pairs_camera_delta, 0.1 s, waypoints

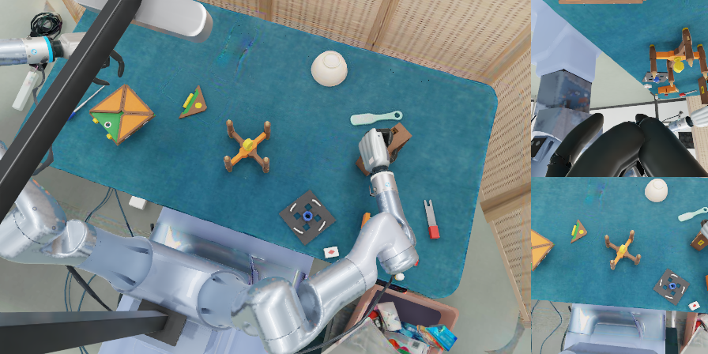R 337 -95 1174, 51 -14 85, -60 -76 24, 51, tips -24 84 126, -42 124 148, -39 76 93, -50 75 74, -64 75 60. L -382 -245 1066, 51 74 44, 74 -64 21, 29, tips 11 94 121, 34 115 149, 30 72 85, 43 78 70, 57 75 56. Camera 1224, 0 -30 -95

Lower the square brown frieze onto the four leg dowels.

R: position x=+0 y=+0 z=+0 rotation rx=-0.5 ry=-0.1 rz=-0.5 grip=-47 thumb thumb_x=+0 thumb_y=+0 thumb_z=+0 index index_x=+0 index_y=-1 index_z=+0 | L: position x=+0 y=-1 z=+0 rotation rx=+0.1 ry=+0.0 rz=+0.1 grip=+5 thumb thumb_x=+0 thumb_y=+1 thumb_z=-1 index index_x=+0 index_y=-1 index_z=+0 ring ring_x=+0 ring_y=+0 ring_z=+0
